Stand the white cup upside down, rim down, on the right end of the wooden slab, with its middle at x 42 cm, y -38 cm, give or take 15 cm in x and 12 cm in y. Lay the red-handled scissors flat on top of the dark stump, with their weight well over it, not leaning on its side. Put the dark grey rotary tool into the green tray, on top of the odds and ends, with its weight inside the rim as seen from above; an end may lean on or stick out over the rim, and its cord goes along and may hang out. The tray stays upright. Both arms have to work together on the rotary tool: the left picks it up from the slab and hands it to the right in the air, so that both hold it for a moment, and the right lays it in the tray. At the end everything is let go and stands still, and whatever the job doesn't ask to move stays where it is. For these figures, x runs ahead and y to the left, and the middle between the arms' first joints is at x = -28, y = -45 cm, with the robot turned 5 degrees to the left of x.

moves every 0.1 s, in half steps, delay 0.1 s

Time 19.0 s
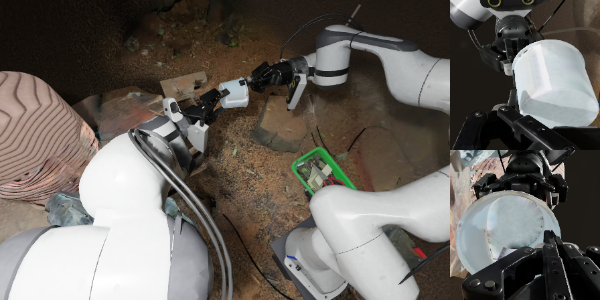C565 R514645382406498467502400501003e629593309 L505655376578511562488599498087e473569247

L488504528496496500500
L487504529494496499500
L486504527494496499500
L487504520494496499500
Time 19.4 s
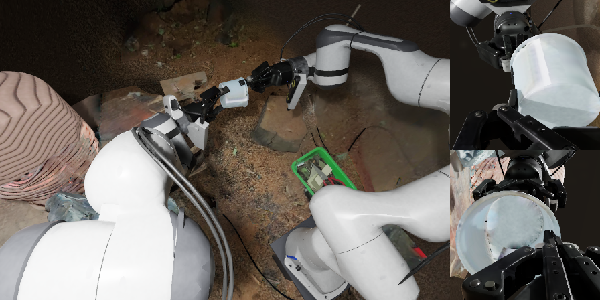C565 R514645382406498467502400501003e629593309 L505655378578511562488599498087e473571248

L489502514494496499500
L489502510494496499500
L490502508494496499500
L489502507494496499500
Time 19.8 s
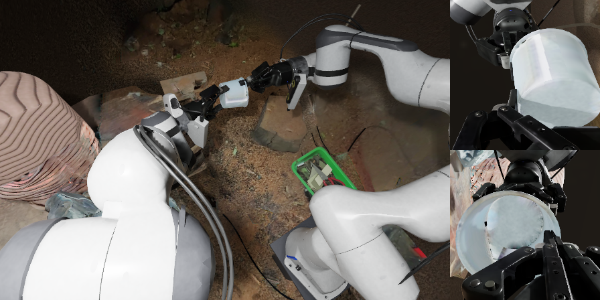C565 R514645382406498467502400501003e629593309 L505655379578511562487599499087e473571249

L489502507494496499500
L491502506496496500500
L494502506
L495502504
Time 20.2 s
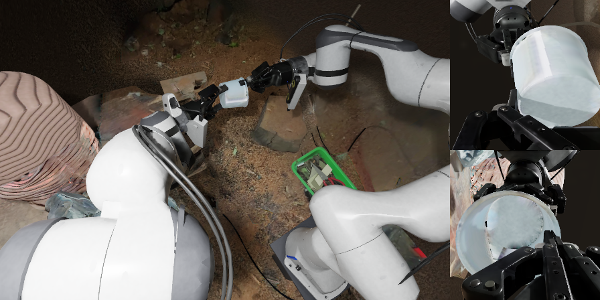C565 R514645382406498467502400501003e629593309 L504655380578511562488599498087e473571249

L497502505
L495502504
L495502504
L495502504
L495502504
L495502504
L498502503
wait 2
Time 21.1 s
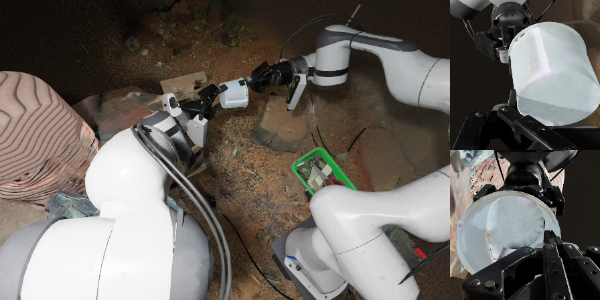C565 R514645382406498467502400501003e629593309 L504656380577512563488599496087e472571249

hold
L500498500497500501460
L501498498497500501460
L499500497499500502460
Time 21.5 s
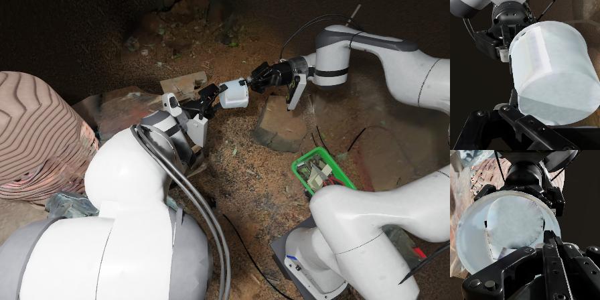C565 R514645382406498467502400501003e629593309 L504656381577512563488599496084e472571249

L499498497499500502460
L499498497499500502460
hold
hold
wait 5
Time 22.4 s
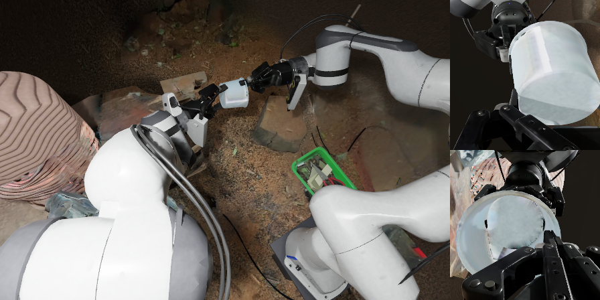C565 R514645382406498467502400501003e629593309 L504656381577512563488599496084e472571249

hold
hold
hold
hold
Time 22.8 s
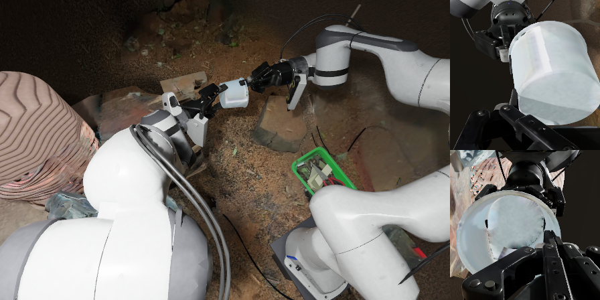C565 R514645382406498467502400501003e629593309 L503655381576513563487599496084e472571249

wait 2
R500500500500500500537
R500500500500500500537
R500500500500500500534
R503502502500502500525 L502500497
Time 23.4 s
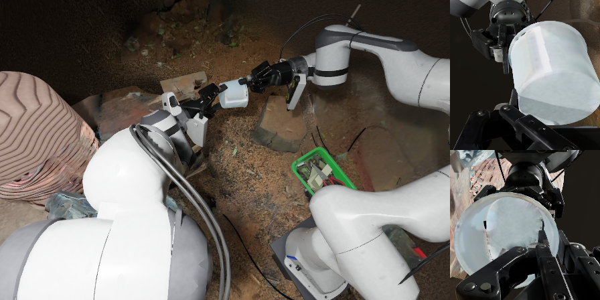C565 R513645381406498466502400501024e629593309 L503656381576513563487599495084e472571249

R505502503498502499516 L502500497
R505502503498502499507 L502500497
R504502505 L504498498
R504502505 L504498498
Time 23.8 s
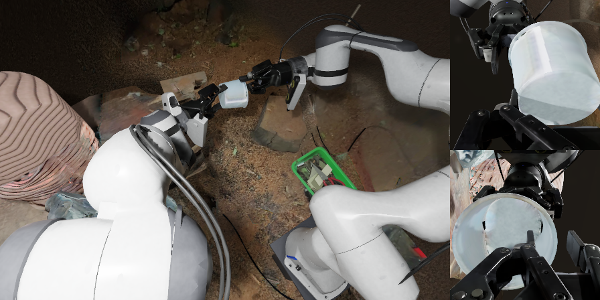C565 R514645381406498467502400501040e629593309 L503656380576513563487599495084e472571249

R504502505 L503498499
R504502505
R504502505
R502502504
R502502504
R529508511
R557514519502500497500
R563514520
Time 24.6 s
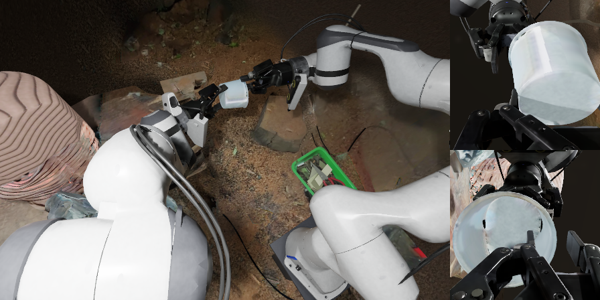C565 R516645382405498468501400501040e630593308 L503656380576513563487599495084e472571249

R574530510505498489500 L489504503495498508490
R575544497510496480500 L478510505488494516490
R568550486510496476500 L470514507484492523490
R569558477515494469500 L463512510480488528490
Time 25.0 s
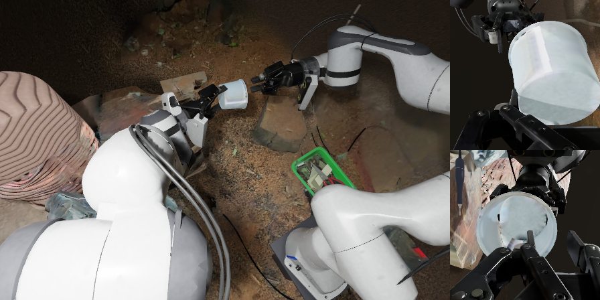C565 R526650383405505468496400498040e632592305 L501658380575519564483598491084e472570248

R568564470518494464500 L461512513477486533490
R563562464518492464500 L465512514478486531490
R563566459520492461500 L466514517478486531490
R564572457521492459500 L463518517477486533490
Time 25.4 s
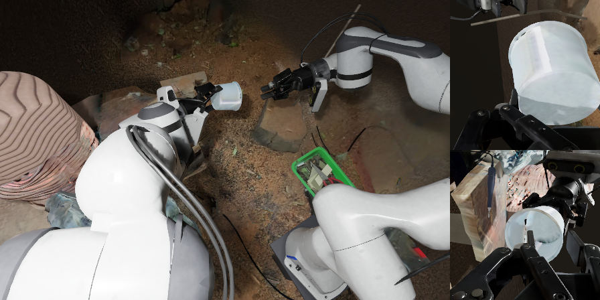C565 R536658380408520467482402491040e632588301 L496660381567536565469593481084e473568246

R562570461520494461500 L463518517478486531490
R565574463523496460500 L461518518478486531490
R567578464524496458500 L458516519478486531490
R563574466523496460500 L460514520479486530490
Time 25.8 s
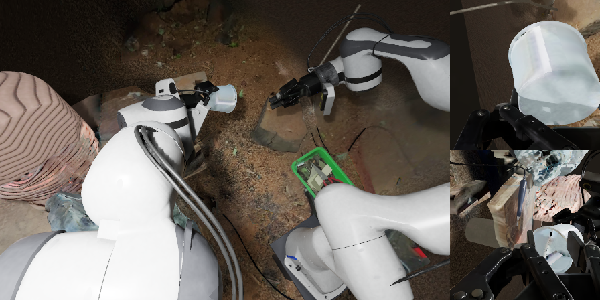C565 R544666375413537467467407483040e629581296 L491663382558552563457585469084e476567245

R566574466523494460505 L453516523481484531490
R569576465524494458505 L449520525480484532490
R566572466523494460500 L452522524481484531490
R569572465524494458500 L444526529480484532490
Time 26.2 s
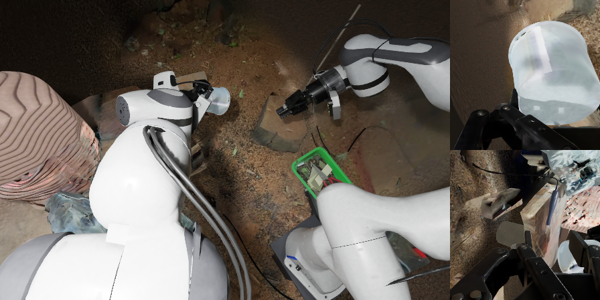C565 R553676370421553470452416475045e625574292 L484665382546566559448574458084e478568244

R573574463524494458500 L438530532481484535490
R569568465523494460500 L439528533482484533490
R571566466523492460500 L428530536482484533490
R572566464523492460500 L418532536483484534490
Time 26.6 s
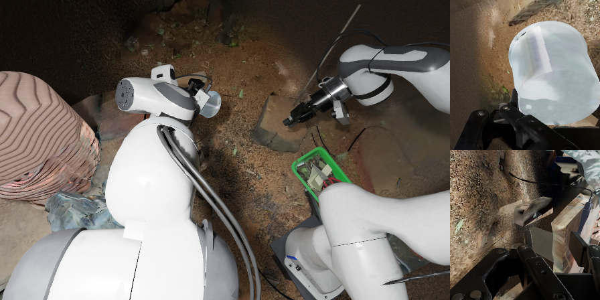C565 R562685366431568474440427468045e620568288 L475668383533578553441561447084e480570246

R569564468523492460500 L414530536483486534490
R571564466521492459500 L411530537483486534490
R571562466521492459500 L412530535482486533490
R572562467521490459500 L412532535482488533490
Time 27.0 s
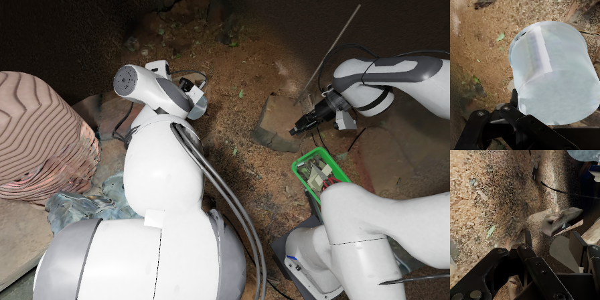C565 R571694362444580480429441462045e615562285 L461673384517587547437546438084e483575250

R575562467521490459505 L412532535480488532490
R577562468521490459505 L412532535480488532490
R577560468520490461500 L412530535482490533490
R576560469520490461500 L412530535482490533490
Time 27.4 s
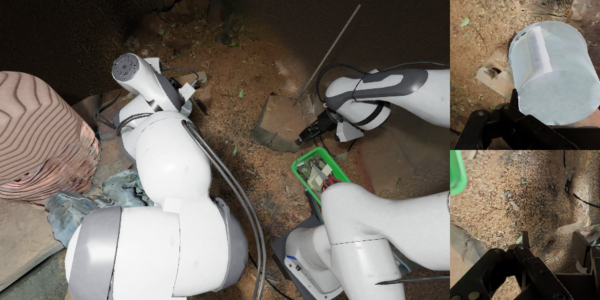C565 R580703357459590486421457457050e609559284 L446677386501592539436530430084e485582256

R572558472522490462500 L412530535481490535490
R568558474522490462500 L411530537479490534490
R568558474520490463500 L417534538481490531490
R568558474519490465500 L425538538484492530490
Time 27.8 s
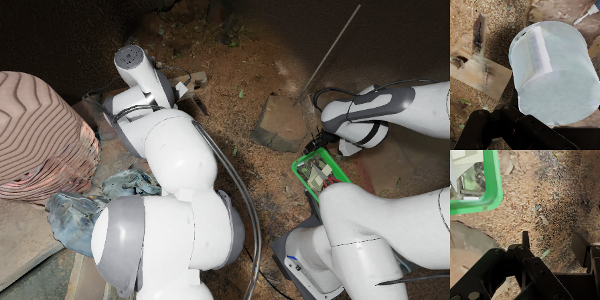C565 R591713351475597493416475451050e607558286 L433681387486595529436514424084e485591261

R567556476520490468500 L430542537485492528490
R546538486515492476500 L455532531489496521490
R542538489515492483500 L477532530492498516490
R544540490515492488500 L493534526495500511490
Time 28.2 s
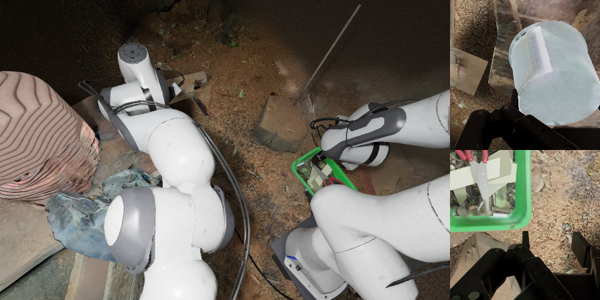C565 R601721347488599499416489447050e606560290 L423687389477595522438503421084e482600266

R552552485516490489500 L500536523496500510490
R533546488513492494500 L502528520497500508490
R533552488511490497500 L503528518499500506490
R536556487512488500500 L505528519
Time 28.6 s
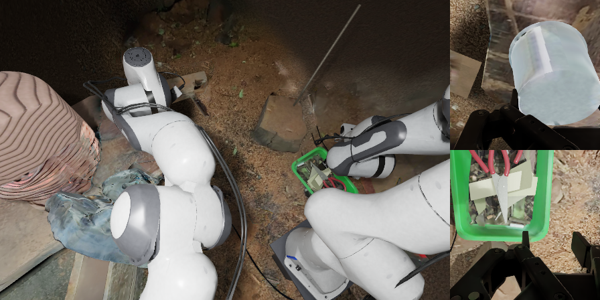C565 R610726343493600505417497445050e608563295 L422692389474595520439500421084e482604268

R551564487514486500500 L506532520
R540554492512488500500 L508526521
R543560491512486500500 L510518522
R547564492512484500500 L511510524
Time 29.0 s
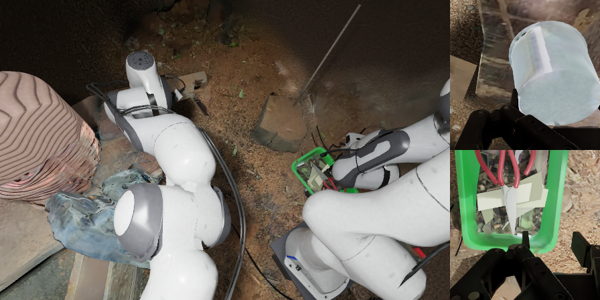C565 R617733340493599510418500443050e614569299 L421696388473595519439499421084e482607268

R556570490513482501500 L510504525
R544560494512484500500 L510502522
R546564491511484502500 L507502519
R549564490511486502500 L507502516
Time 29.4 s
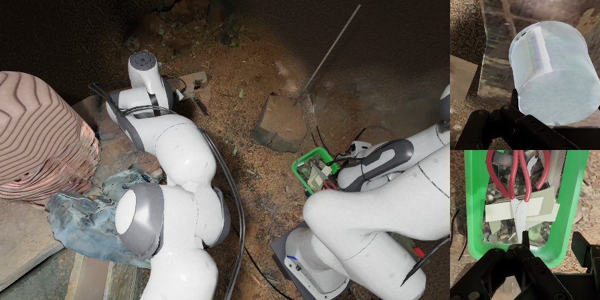C565 R625740337493599514421503439050e621576301 L422696390473594519439499421084e482608269

R546558491509486501500 L508502514
R546556491509490501500 L507504511
R538550493507490500500 L505504508
R531544496506492501500 L503502507
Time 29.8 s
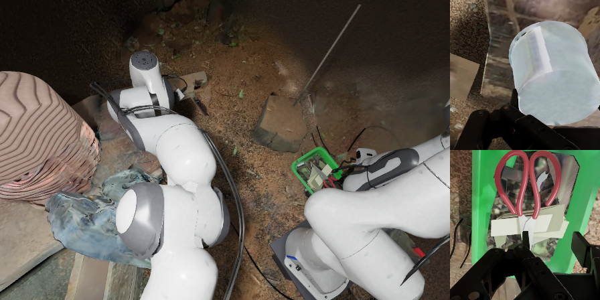C565 R632747334493599516422504437050e628583301 L423696391473594520439499421084e481609269

R519534500506492501500 L501500506
R513528501506492501500 L501500506
R511526502506492501500 L501500506
R510524504504492500500 L502500504
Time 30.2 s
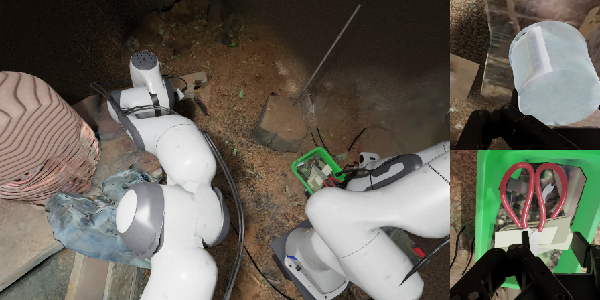C565 R636750333492598516423504437050e631587300 L422696391473594520439499421084e481609269

R510524504504494500500 L502500504
R508522503504494500500 L502502504
R509524501504494500500 L502502504
R507522500504492500500 L502502504
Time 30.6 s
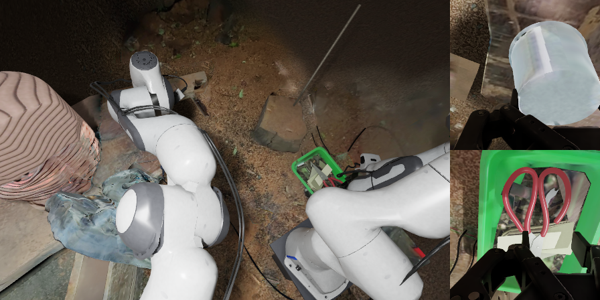C565 R638752332493598516422504437050e633588300 L422696391473594520439499421084e481609269

R504518500504492500500 L502500504
R501514503504492500500 L502500504
R498512503504494500500 L502500504
R495510504503494502500 L502500504
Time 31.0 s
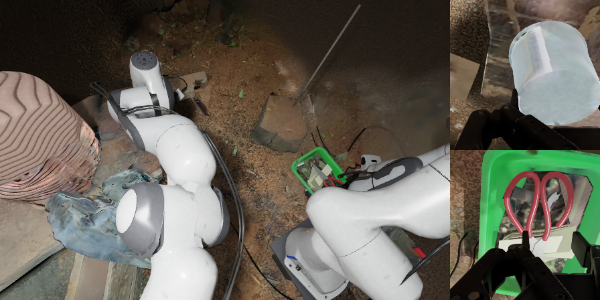C565 R639753332493598516423505437050e634589299 L422696391473594520439499421084e481609269

R495510504503494502500e513514494 L502500504
R495510504503494502500 L502500504
R495510504503494502500
R492510505503492502500
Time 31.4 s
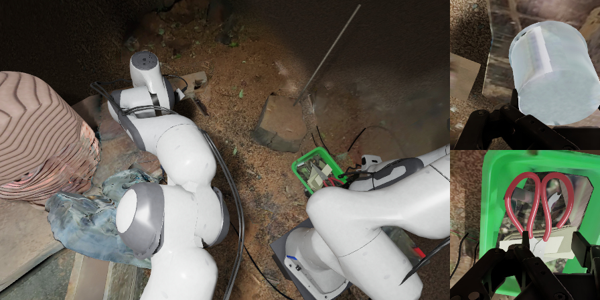C565 R639753332493598516422505437050e634589299 L423696391473594520439499421084e481609269

R492510505503492502500
R492510505503492502500
R492510505503492502500
R492510505503492502500
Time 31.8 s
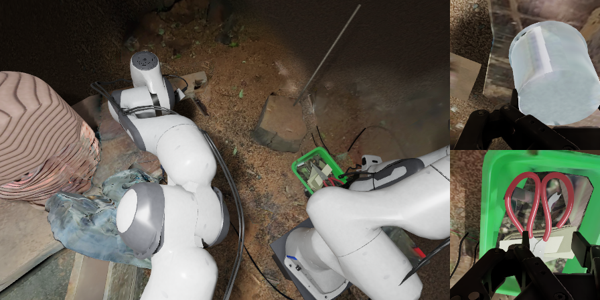C565 R639753332493598517423505437050e635590299 L423696391473594521439500421084e481609269

R492512505503492502500
R492512505503494502500
R492512505503494502500
R492510505503494502500
R493510507504494500500
R493510507504494500500
R493510507504492500500 L498500499500500500514
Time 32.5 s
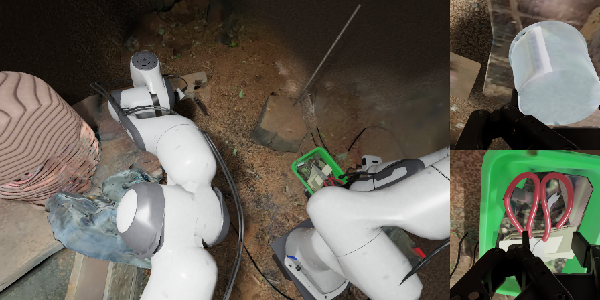C565 R639753332492598517423505437050e635590298 L423696391473594521439500421084e481609269

R493510507503492499500 L500498500
R496540507503492499500 L500476500
R497570508503492499500 L501454498
R499588509503492499500 L502442497
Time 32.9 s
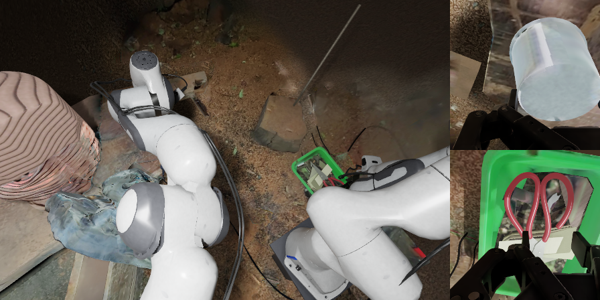C565 R639754332492598517423505436050e636592300 L422694392472594521439500421087e481608269

R498606511503492499500 L516438477493512496500
R500616512503492499500 L530438455487522494500
R500598512501492498500 L533450447485522493500
R499590513501494498500 L541468427481530493491
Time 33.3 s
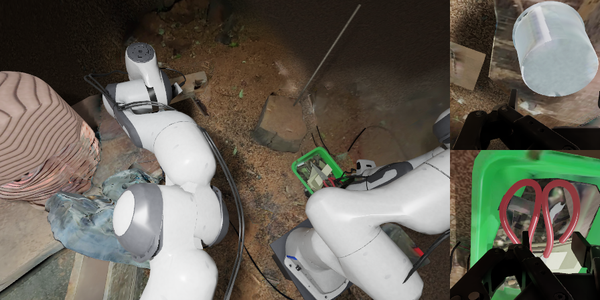C565 R639767332491598516424504436050e638603304 L422686393472593524434499425087e482605268

R498580515504494498500 L547486409476538492491
R497574517504494498500 L551500395472546492488
R495574516504494498500 L555504388470550491500
R496558514502494497500 L559504386470552491491
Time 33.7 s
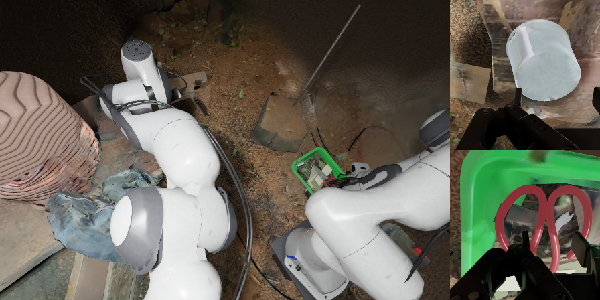C565 R639776333491598516424503436050e639612307 L425685386476595521421494439073e485598264

R495542511502494497500 L565504385471554489495
R495526508502494497500e498528511 L567504384472554488491
R497516505504494498500e499518506 L567504384471554487495
R495512504504494498500 L556502406477540488500
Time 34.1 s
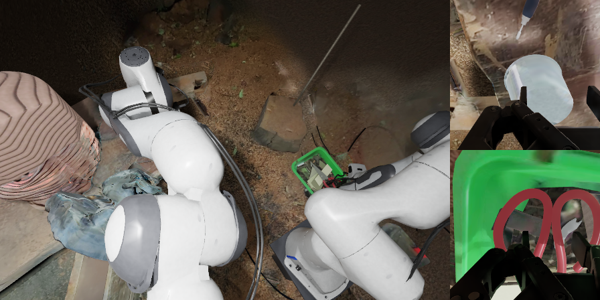C565 R640780334492598516424504435050e639616308 L430686375481597515409489460063e488590260

R491510504503494499500 L555500412479538489500
R489510503503494499500 L552500417480536490500
R490510501 L552500417480536490500
R490510501 L546498430483528489500
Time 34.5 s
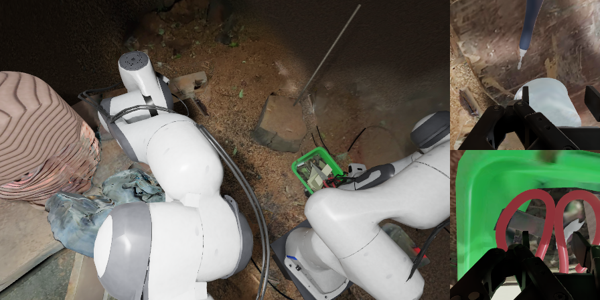C565 R640780334492598516424504435050e639616308 L434686368485598512404488476063e488585256

R490510501 L544498433485524491491
R490510501 L539498437485522491491
R490510501 L538498439485522491493
R490510501e504510498 L539498442486522492500
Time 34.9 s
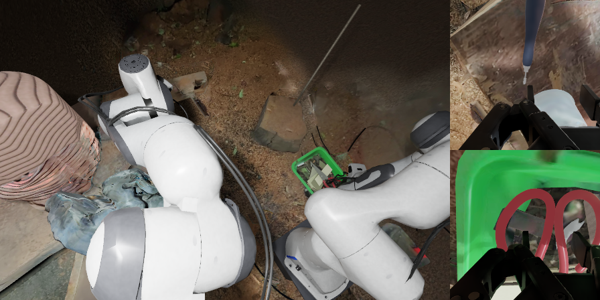C565 R640780334492598516424505435050e639617308 L436687364487599509402488485054e489582254

R493508500e504508498 L538496443486520492500
R496506502 L538496443486520492500
R496504500 L538496443485520493500
R497502498 L533496450488516493500
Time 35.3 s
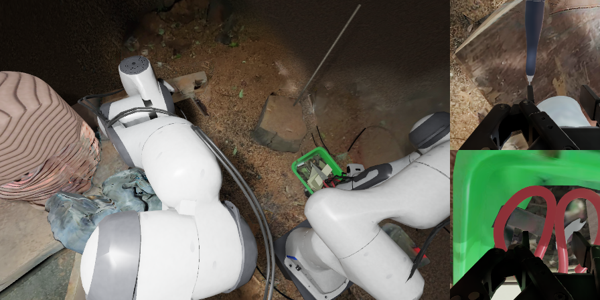C565 R639781335492598517426506433050e639617309 L437687361488599507401488491054e488581253

R497502498 L530496455490512494500
R497502498 L528496459490510494500
R498500496 L526496462490508494500
R498500496 L527496465493508493500
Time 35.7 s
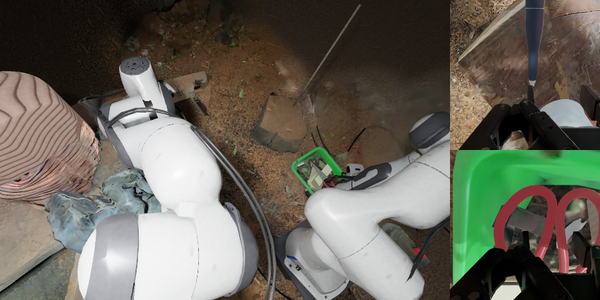C565 R639781335492598517426506433050e639618309 L438687360488599506401488494054e489580252

R499500494 L527496465493508493500
R499500494 L527496465493508493500
R499498494 L527496465493508493500
R499498494 L526496466493506493500
R499500494 L526496466493506493500
R499500494 L526496466493506493500
R499500494 L526496466493506493500
R499500494 L526496466493506493500
R499500494 L523494470494506494500
